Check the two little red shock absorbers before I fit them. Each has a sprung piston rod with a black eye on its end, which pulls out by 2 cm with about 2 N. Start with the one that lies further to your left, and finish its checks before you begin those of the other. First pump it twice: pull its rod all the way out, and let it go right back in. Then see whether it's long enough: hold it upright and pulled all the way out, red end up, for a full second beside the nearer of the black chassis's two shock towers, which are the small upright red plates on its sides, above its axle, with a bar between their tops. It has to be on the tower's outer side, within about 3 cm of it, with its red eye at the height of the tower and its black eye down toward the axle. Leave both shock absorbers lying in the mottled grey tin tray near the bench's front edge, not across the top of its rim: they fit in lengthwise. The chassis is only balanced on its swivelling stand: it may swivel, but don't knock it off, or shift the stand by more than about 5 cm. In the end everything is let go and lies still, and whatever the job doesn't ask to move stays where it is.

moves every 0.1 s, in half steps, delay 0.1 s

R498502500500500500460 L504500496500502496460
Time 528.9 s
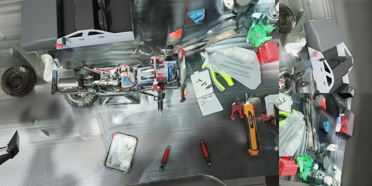C576 R575654288473559576594499535103e578620163 L410652273513557581598503482103e430624150

R494504497502498500460 L509498493499504494460
R489508495504498502460e520468484 L514498487497504488460e480476486
R487514490502498504460e526458481 L522496484498506484460e472468483
R487516486500496502460 L518500482495508487466
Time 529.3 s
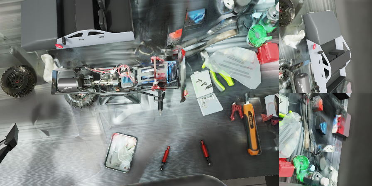C576 R573654288471556577593499536054e580617161 L413651271521556580598494479054e429622149

R487514488502496502471 L520500484495508487479
R487514490502498502487e523466491 L522500484496508485492e475472489
R487514490502498502500e533460492 L522500484494508485500e467464486
R485516488502494502500 L520504482493508487500
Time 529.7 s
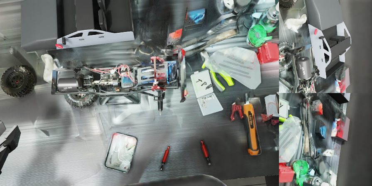C576 R570656286469553578593499538025e583611159 L419651268533555576594482473033e425617146

R487512490 L516502488495506489500
R489510493e526472501 L518502488495504489500e477474491
R489508495502498502500e534468502 L521502488495506489500e469468492
R487514490 L524506485491508491500
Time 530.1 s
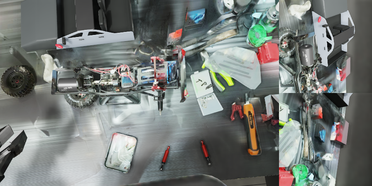C576 R568657285467552579592499539025e587607159 L423651266540555574592474470033e421614145

R489514491502498502500 L526504487493508489500
R489510493504496502500e518482502 L526500487495508489500
R493510493e524480505 L517502490495504491500e478476497
R493512493 L519504492493504493500e470476501
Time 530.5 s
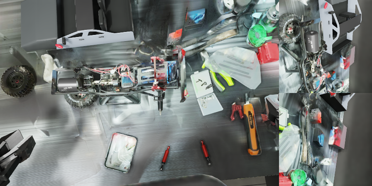C576 R566659284465550579591500541025e590604159 L428652264548555569588465467033e417610145

R491508495502498502500 L523508489491506495500
R489508495 L525508489493508493500
R489510493502498502500e514488504 L529506491493508493500
R491510493e517488506 L529506491491506493500
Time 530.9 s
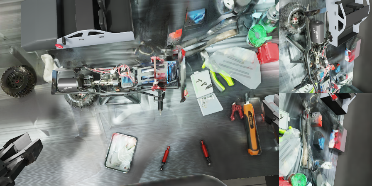C576 R565660284463548580591500542025e591603159 L433653262552556564585460465033e413608146

R491512491500498502500 L529504491493506493500
R493508495 L521502494497504494500e479488504
R492508497502498500500 L521504496494504495500e475488507
R492506497 L523510493490506497500
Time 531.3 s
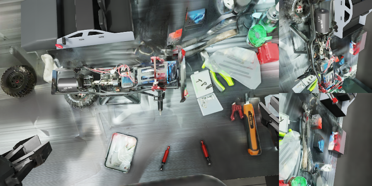C576 R563661283462547580590500543025e592601160 L437654260557557560582455465033e410608147

R491508495502498502500 L529510493490508497500
R491506495e509498505 L531508494490506497500
R493508495502498502500e509498505 L531508494492506497500
R491508495 L531506495493508495500
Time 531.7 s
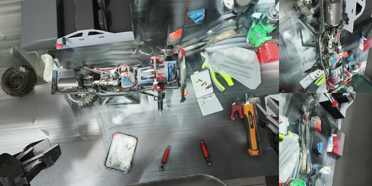C576 R561662282461545580590500544025e593601160 L443656259560560553580451465033e406609150

R491510495502496502500 L531508494491506495500
R492504499 L514504498496504498500e479496512
R494506497 L516506498496504500500e476496515
R492506497 L523512495490504501500
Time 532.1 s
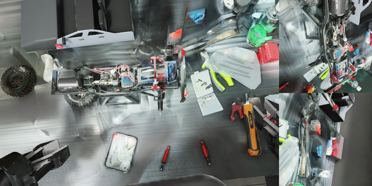C576 R560664281459544580589500545025e593602160 L447657258563561549578448464033e402610154

R492506497502498502500 L529512495490506499500
R492506497 L526512499492506499500
R492508497502498500500 L529512497490506501500
R490506497504498500500 L529510497490506501500
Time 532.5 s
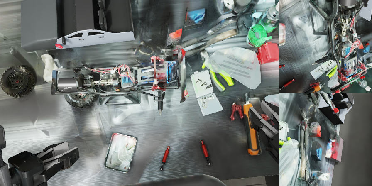C576 R558665281458542580588500547025e593602160 L453660257564565541576445466033e398613159

R490506497 L527510497492506499500
R494506497 L520510498494504499500
R494506499502498502500 L520510498494504501500e479504528
R492506497 L524512499492504503500e474506535
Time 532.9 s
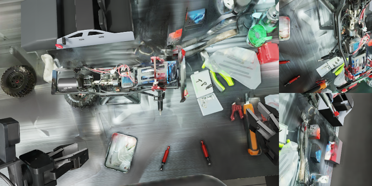C576 R557665280457541580588500547025e592603160 L457662257565567536576444467033e394616165

R490508497502498502500 L527514497490506503500
R492506497 L529514497490506501500
R492506497502498502500 L526516499492506503500
R490506497 L526514499492506503500
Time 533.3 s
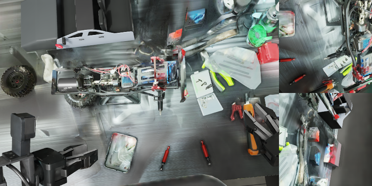C576 R555667280455539580587501549025e592604160 L462665256564571529576444468033e390618173

R490508497502498502500 L529514497492506501500
R494504497 L520510498494504501500
R494506497502500500500e507502505 L520512498494504503500
R492506497504498500500e506502505 L522514501491504505500
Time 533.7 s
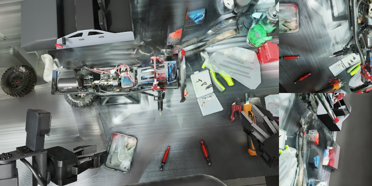C576 R554667279454537581587500549025e592605161 L467668256564573524577444469033e387620180

R491508495 L526516501491504505500
R490508497502498502500 L526516501491504505500
R490506499 L528516499492506503500
R490508497502498502500 L526516501491506505500
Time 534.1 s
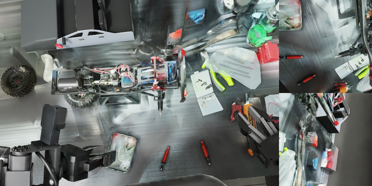C576 R552669279453536580586501550025e592606161 L472671256562577517578444470033e386624189

R490506497 L524516501491504505500
R494506497 L520510500494504503500
R494504499502498502500 L522510501496504504500
R492506499 L524514501495504506500
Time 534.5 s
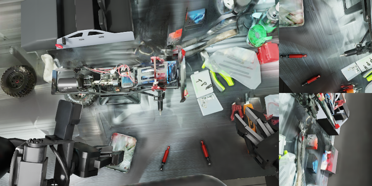C576 R551670278451534580586501552025e591607162 L476674256558581511579447471033e388629197

R490508497504498500500 L526516499493504505500
R492506497 L526516501493504505500
R492508497502498502500 L526516501493504505500
R490506499 L526516501493504507500
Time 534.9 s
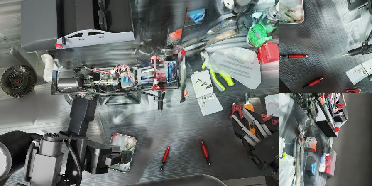C576 R549671278450532580585500553025e591608162 L481677256555583507581449471033e391633202

R490506499502498502500 L526518499493504507500
R492504499 L524514501494504503500
R494506497 L522514501495502506500
R492506497502498502500 L522516503495502507500
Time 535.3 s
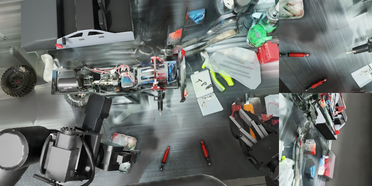C576 R548672277449531580584501554025e590610162 L485681256550586502583452472033e396637208

R492506497 L526516499495504506500
R492506497504498500500 L524518501497504508500
R490506499 L524518499495504507500
R490508499502498502500e507506509 L526518499495504507500
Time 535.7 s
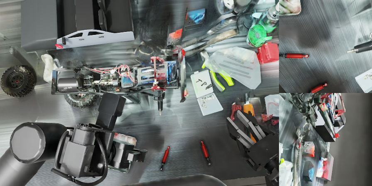C576 R546673277448529580584500555025e590611163 L489684256546589498585456471033e401641213

R492506499e509506509 L524518501497502508500
R492506497502498502500 L524516501495502507500e512504534
R490506497 L522518501499502508500e508500533
R490508497502498500500 L520520500503504508500
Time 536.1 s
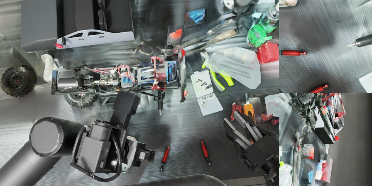C576 R545674276446527580583500556025e590612164 L494688256540592496587461470033e406643218

R492506499 L521518496503502508500
R492506499502498502500 L520516498503502508500
R492504499 L518516498503502506500e508500521
R494504499502498502500 L516514500502502504500e501496524
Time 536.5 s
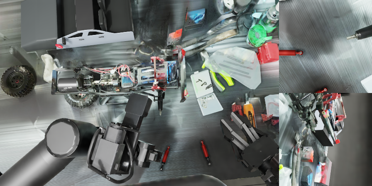C576 R543675276445526580583500557025e590613164 L498691256536593498589465469033e409644220

R494504499 L510514499501502506500
R494506497 L512512499503500506500
R494504497 L512510497
R494502499502500500500 L510510497500502504500e500496520
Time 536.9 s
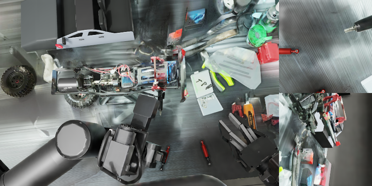C576 R542675276445525579582500557025e590614165 L500694256532595499590469468033e410644223

R496502500 L510510497e497492526
Re507502507 L504506500502502502500
R496504500502498502500e507504507 L502506498504500502500
R494504499 L504506498506500503500
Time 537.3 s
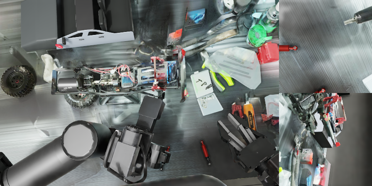C576 R542676275444524579582500558025e590615165 L501695256530595500590471467033e410644226

R494504499 L507506495506500503500e497496508
R494504499 L509506495506500503500e495494511
R494504499502498500500 L504506496508502503500
R494504499 L506506497506500503500
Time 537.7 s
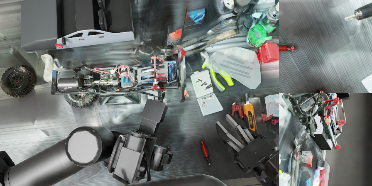C576 R541676275443523579581500558025e590616166 L503696256528596505590475466033e410644227

R494504499 L506506497506500503500
R492504499502500502500 L509506495
R494504499 L507504495504500500500
R494506497502498502500 L506504497508500501500e496498504
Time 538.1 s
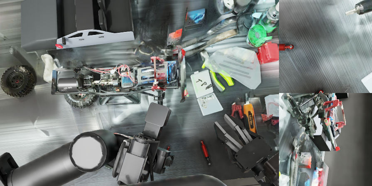C576 R540677275443522579581500558025e589617166 L504698255527596509591478465033e411644226

R492504497 L507504493508500501500e496496504
R494504499 L501504494
L500502496
hold
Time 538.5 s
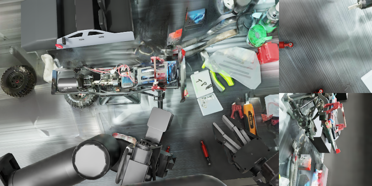C576 R539678275442521579581500559025e589618167 L505698255527596512591479464033e411644226

hold
L502502502500500504500
L504506502499500506500
L506508503499500508500
L504508500499500506500
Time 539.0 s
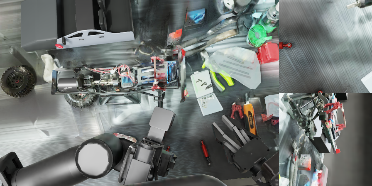C576 R539678275442521579581500559025e589618167 L505699255522597512592483465033e413645227

L506506501499498506500
L502508500499498510500e514498522
L504508500497500510500e515498528
L502508502499500508500
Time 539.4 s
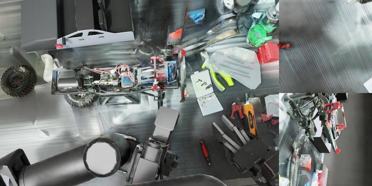C576 R539678275442521579581500559025e589618167 L505701255516598511593488466033e416645230

L504508502499500508500
L504510500499500510500
L504510500499500510500e515496528
L502506500497500506500e505490531
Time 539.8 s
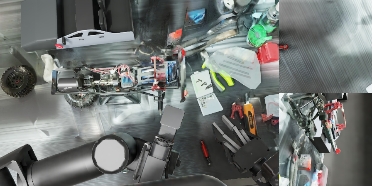C576 R539678275442521579581500559025e589618167 L506703255511599510594493466033e419645233

L500506502
L502508502
L502510500
L502508500e498490520
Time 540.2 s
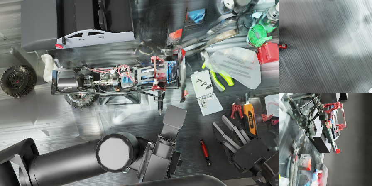C576 R539678275442521579581500559025e589618167 L506704256510599510594494466033e419644236

L500506500e497488524
L496506502
L498506500
L498508500
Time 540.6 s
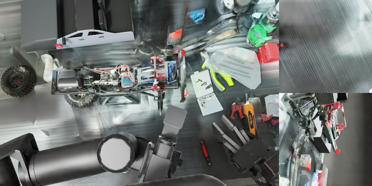C576 R539678275442521579581500559025e589618167 L506705256510599510594494466033e419643239

L500506502e498490518
L500506500e497488522
L496506502
L496506500
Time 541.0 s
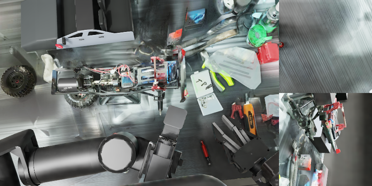C576 R539678275442521579581500559025e589618167 L507706256510599510594494466033e418642241

L498506500
L498506500
L498506500e498490520
L500500500
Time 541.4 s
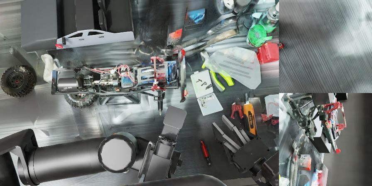C576 R539678275442521579581500559025e589618167 L507706256510599510594494466033e418641241

L500500500
hold
hold
hold
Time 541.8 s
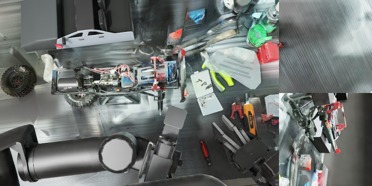C576 R539678275442521579581500559025e589618167 L507706256510599510594494466033e418640243

L500498500e498500498
L500498500500498498468
L502498500500498498468
L500500500500500500479
L500500500500500500490
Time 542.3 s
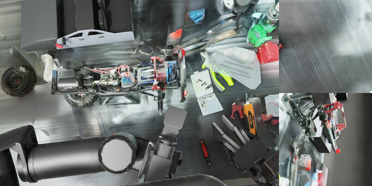C576 R539678275442521579581500559025e589618167 L507706256510599510594494466011e418640243

L500500500500500500490
L500500500500500500490
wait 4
L500492504504502496490
L499484506507502495490
L497476508511502491490
L499472512515504490490
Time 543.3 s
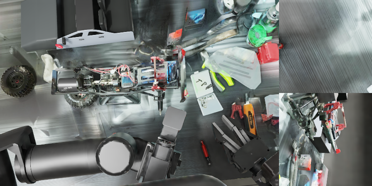C576 R539678275442521579581500559025e589618167 L507703257514598515593492465011e416640243

L499470510516504488490e471484503
L499476506511504489490e475484505
R498500500 L495478507511504491490
R496500500 L495474509515504490490
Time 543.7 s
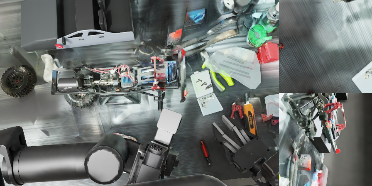C576 R539678275442521579580500559025e588618167 L507698259523594525591488461011e410637242

R496500500 L495472509518506488490
R496498500 L495478506513504489490
R492498499 L493478507513504489490
R488498499e504500502 L495474507516506488490
